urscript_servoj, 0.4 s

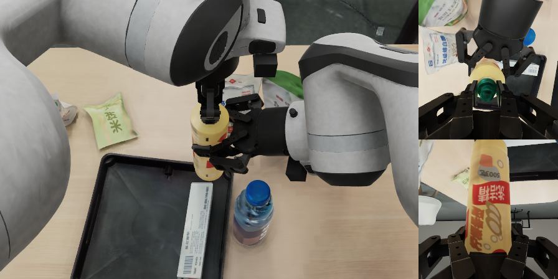R joints 18 0 -6 -143 94 128 -3, 480 7 232, 23 86 -46, -97 25 0, 49. L joints -12 -2 -15 -118 -1 115 18, 478 0 323, 0 0 -100, -100 0 0, 26. Camera 104 2 905, 48 0 -88, 0 -100 0
servoj([0.3197, 0.0069, -0.1033, -2.4900, 1.6323, 2.2257, -0.0481]) # right
rq_move(107) # right
servoj([-0.2124, -0.0390, -0.2613, -2.0539, -0.0139, 2.0112, 0.3119]) # left
rq_move(176) # left

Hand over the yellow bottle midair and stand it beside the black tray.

servoj([0.3148, 0.0018, -0.1068, -2.4976, 1.6330, 2.2140, -0.0523]) # right
rq_move(227) # right
servoj([-0.2143, -0.0426, -0.2622, -2.0559, -0.0136, 2.0119, 0.3094]) # left
rq_move(255) # left
